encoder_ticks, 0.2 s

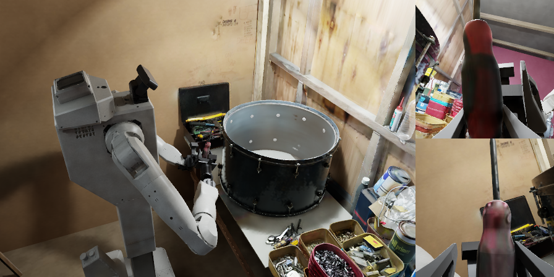R joints -34 -46 78 109 -70 29 21, 424 78 340, 29 89 34, 93 -17 -33, 55. L joints 11 49 -57 -98 91 -38 61, 418 81 297, 30 -71 63, -94 -9 34, 34. Torso joints -205. Base. Camera -147 -1382 1500, 31 77 -56, 93 -37 0
1666,1526,2930,3291,1257,2378,2282,55,2175,2606,1402,934,3084,1610,2738,34,-205,0,0,2048

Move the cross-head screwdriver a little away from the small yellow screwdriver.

1666,1524,2930,3291,1253,2381,2286,56,2175,2606,1402,934,3084,1610,2738,0,-205,0,0,2048
